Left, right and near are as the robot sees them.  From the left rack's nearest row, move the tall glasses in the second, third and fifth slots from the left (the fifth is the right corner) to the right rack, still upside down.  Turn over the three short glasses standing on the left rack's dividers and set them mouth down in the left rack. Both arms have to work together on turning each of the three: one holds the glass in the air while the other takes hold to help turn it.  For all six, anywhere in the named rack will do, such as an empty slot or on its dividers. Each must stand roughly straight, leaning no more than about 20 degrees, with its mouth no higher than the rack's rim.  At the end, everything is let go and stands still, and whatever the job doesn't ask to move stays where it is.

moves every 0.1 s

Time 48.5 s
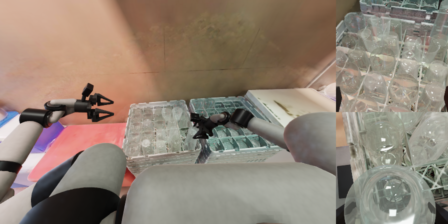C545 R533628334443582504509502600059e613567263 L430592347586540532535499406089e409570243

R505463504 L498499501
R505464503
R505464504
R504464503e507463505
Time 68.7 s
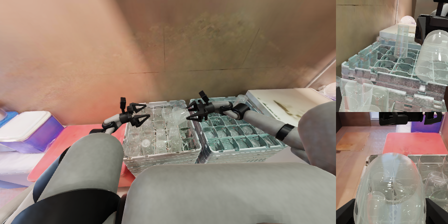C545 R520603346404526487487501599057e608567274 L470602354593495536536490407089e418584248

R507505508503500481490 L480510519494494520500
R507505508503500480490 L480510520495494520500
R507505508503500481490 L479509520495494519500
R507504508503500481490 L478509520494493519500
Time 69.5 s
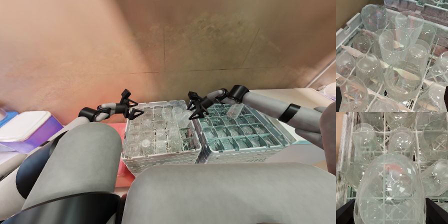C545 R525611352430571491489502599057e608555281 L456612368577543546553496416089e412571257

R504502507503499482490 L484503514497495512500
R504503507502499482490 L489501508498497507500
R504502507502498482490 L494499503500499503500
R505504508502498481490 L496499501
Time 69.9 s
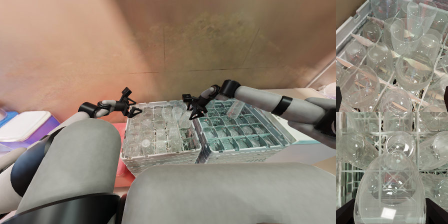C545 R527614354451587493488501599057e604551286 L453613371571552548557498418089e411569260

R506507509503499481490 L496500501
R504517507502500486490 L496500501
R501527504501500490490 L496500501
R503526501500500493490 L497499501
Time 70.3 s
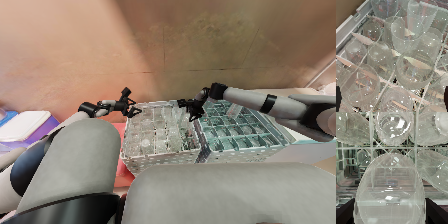C545 R529624356472596495488501599057e598552292 L453613371571552548557499418089e411569260

R501523500 L498499501
R500522502
R500521502
R500518500
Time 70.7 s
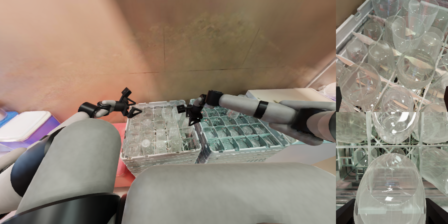C545 R530632356474596496488501599057e596556292 L452613371570553548557499418089e411569260

R500512501
R499509502
R500507502
R500507501
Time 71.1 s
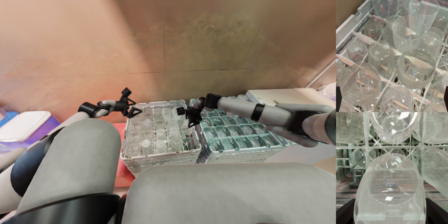C545 R529636356474596496488501599057e595558292 L452613371570553548557499418089e411569260

R500507500
R500507501
R500507500
R500506501
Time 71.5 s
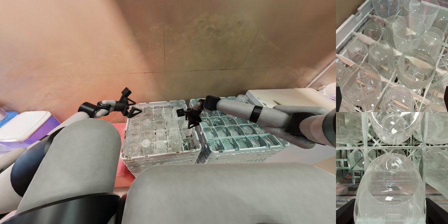C545 R529639356474596496488501599057e594560292 L452613371570553548557499418089e411568260

R500503501
hold
hold
R500498501
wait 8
R501507502
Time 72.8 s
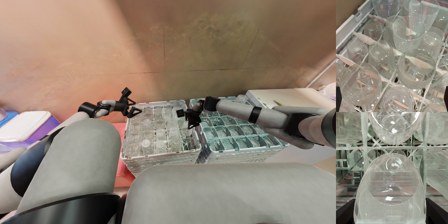C545 R529640357474596496488501599057e594561292 L452613371570553548557499418089e411568260

R501515503
R499525501
R496530497
R496531498
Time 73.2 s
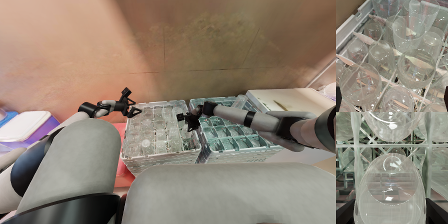C545 R530651357475597496488501599057e591565293 L452613371570553548557499418089e411568260

R497528499
R496516500
R496513500
R496513502
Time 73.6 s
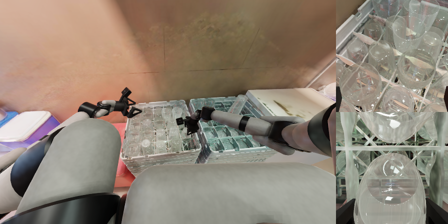C545 R530659357475597496487501599057e588570292 L452613371570553548557499418089e411568260

R497514501
R498512498
R497509500
R497507501
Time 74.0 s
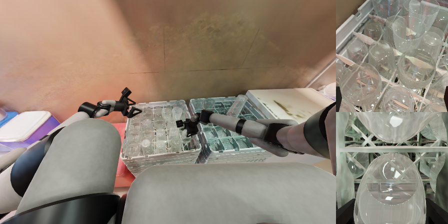C545 R530664357475597496488501599057e586572292 L452613371570553548557499418089e411568260

R496505501
R497506500
R498506501
R497506501
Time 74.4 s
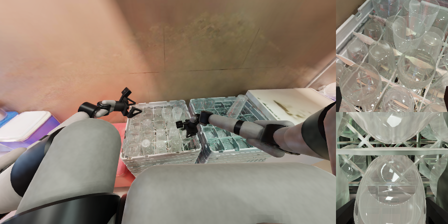C545 R530667357475597496488501599057e585574292 L452613371570553548557499418089e411568260

R497504500
R497500500
R498499500
hold
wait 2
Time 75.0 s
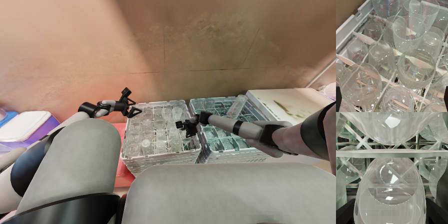C545 R530667357474597496488501599057e584574293 L452613371570553548557499418089e411568260

hold
hold
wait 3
R500499499500500500514
R500500499500500500508
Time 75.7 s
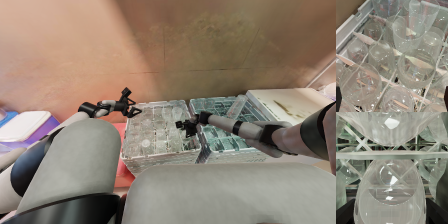C545 R529667357474596496488501599061e584574292 L452613371570553548557499418089e411568260

R500500499500500500506
hold
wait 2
R500488500
R500477500
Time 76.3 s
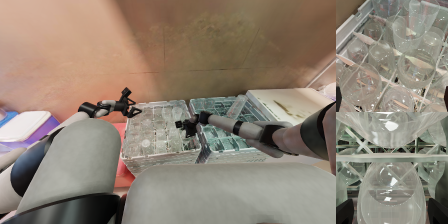C545 R528665357473596497488500599064e585573292 L452613371570553548557499418089e411568260

R502463501
R506457500
R506455499
R505455498
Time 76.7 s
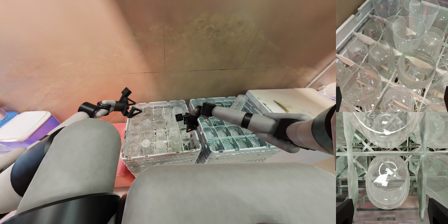C545 R528648358473596498488499599064e591566293 L452613371570553548557499418089e411568260

R499458490498501499509
R493460485498502500509
R485474476498501501506
R482485472498502502500
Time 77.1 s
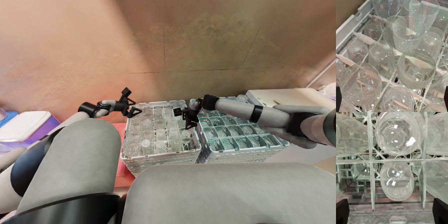C545 R523634352471596498490499599073e595559292 L452613371570553548557499418089e411568260

R481492471498503502500
R481493472499503502500
R479493472499502502500
R479494471499502502500
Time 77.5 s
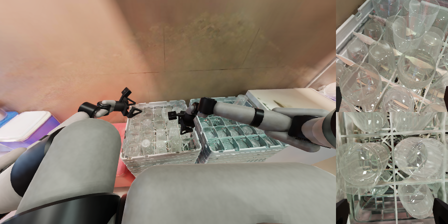C545 R515631342468595499494499600073e595561291 L452613371570553548557499418089e411568260

R476498473499502502500
R472500474499502502500
R469501475499502502500
R470505482
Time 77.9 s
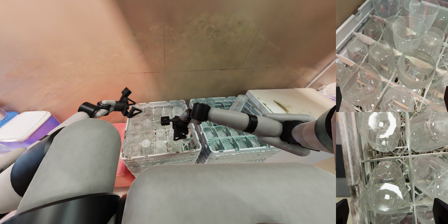C545 R504631333466594500497499600073e592566291 L452613371570553548557499418089e411568260

R475509490
R480509494
R485508496
R487506496
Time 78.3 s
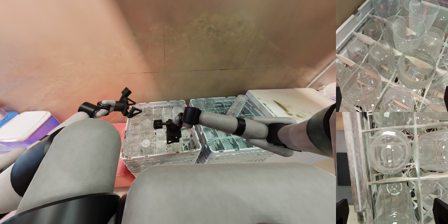C545 R496634330465594499497500600073e586571293 L452613371570553548557499418089e411568260

R493503497
R495503497
R496504499
R494505497
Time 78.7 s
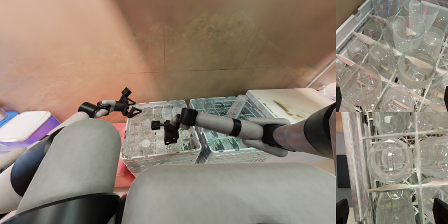C545 R494636330465594499497500600073e583572293 L452613371570553548557499418089e411568260

R494504497
R494504497
R495504498
R497503498
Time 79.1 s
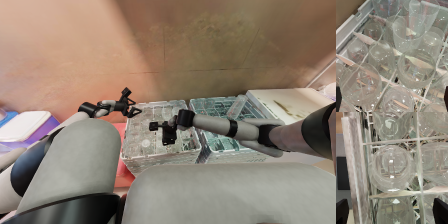C545 R491637329465594498497500600073e581574293 L452613371570553548557499418089e411568260

hold
hold
R502501499
R502501499
hold
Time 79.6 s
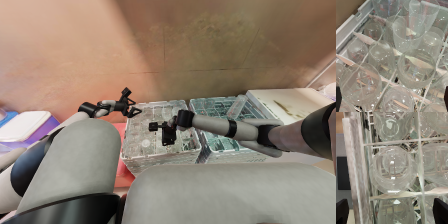C545 R491637329465594498497500600073e581574293 L452613371570553548557499418089e411568260

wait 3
R495510501
R490521501
R490515498
R489511497
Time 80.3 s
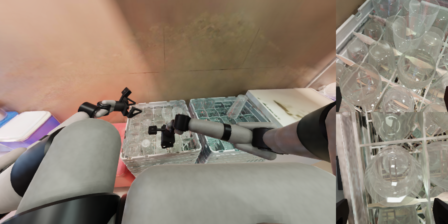C545 R490644329467594498498501600073e578577293 L452613371570553548557499418089e411568260

R490511501
R490513500
R492511498
R493505500
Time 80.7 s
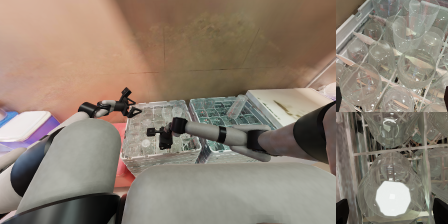C545 R487650329466594499498501600073e575580292 L452613371570553548557499418089e411568260

R494503500
R495504500
R495505499
R495505499
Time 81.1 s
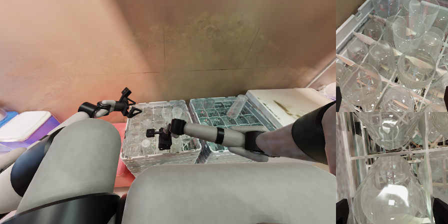C545 R486652329466594499498501600073e573581292 L452613371570553548557499418089e411568260

R495505499
R496504500
R497501499500499501460
R497498499500499501460
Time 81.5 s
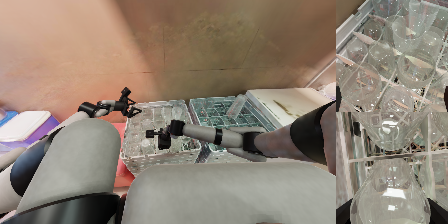C545 R485654329466594498497501600059e572582292 L452613371570553548557499418089e411568260

R497497500500499501460
R497497500500499501460
R497497500500499501460
R498498500
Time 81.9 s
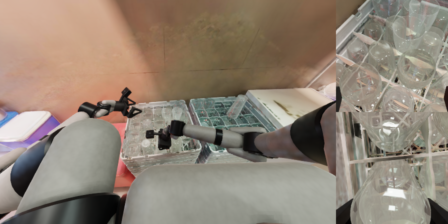C545 R485654329466594498497501600059e572582292 L452613371570553548557499418089e411568260

R498498500
R499498500
R499498500
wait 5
R500486500
R500473500
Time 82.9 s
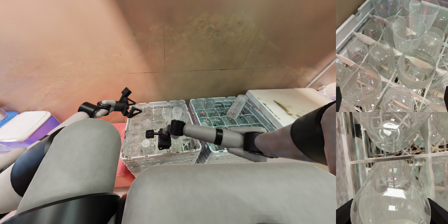C545 R485652329466594498497500600059e573581292 L452613371570553548557499418089e411568260

R500462501
R501461501
R501463500
R501462500
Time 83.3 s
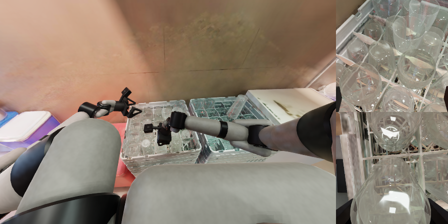C545 R485638328466594498496501600059e575575296 L452613371570553548557499418089e411568260

R501460501
R501461503
R501461503
R502461502
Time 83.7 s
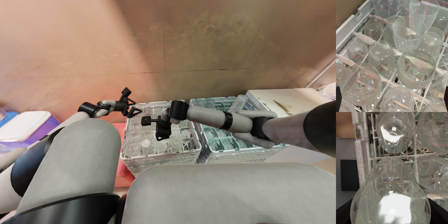C545 R484623328465594498496501600059e576569299 L452613371570553548557499418089e411568260

R502462503
R506462504
R511462504500502500490
R512466505
